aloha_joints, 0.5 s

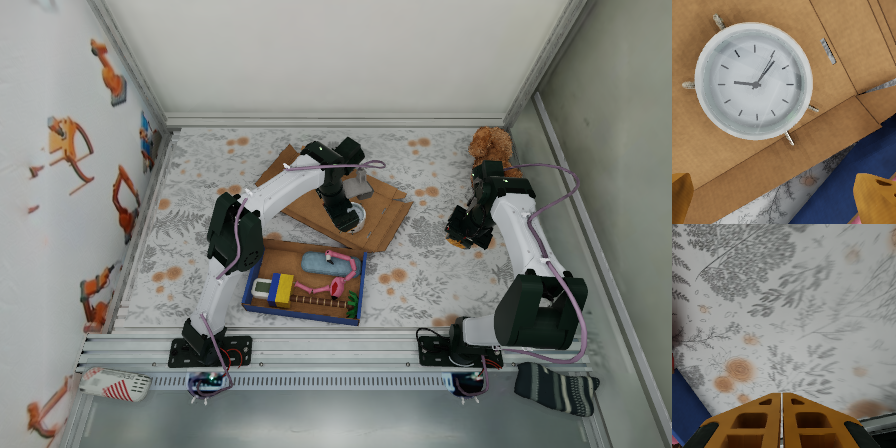R joints -2 78 65 -72 -9 27, 239 -296 142, 9 15 -98, -49 -85 -18, 0. L joints -44 129 119 -72 5 21, 341 -13 104, 5 -18 -98, -89 -46 4, 83. Camera -179 -1 946, 50 0 -87, 0 -100 0
[-0.760, 2.247, 2.069, -1.259, 0.091, 0.364, 0.89, -0.040, 1.368, 1.134, -1.255, -0.161, 0.463, 0.00]

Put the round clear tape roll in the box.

[-0.738, 2.383, 2.262, -1.296, 0.180, 0.719, 0.95, -0.040, 1.368, 1.134, -1.255, -0.161, 0.463, 0.00]
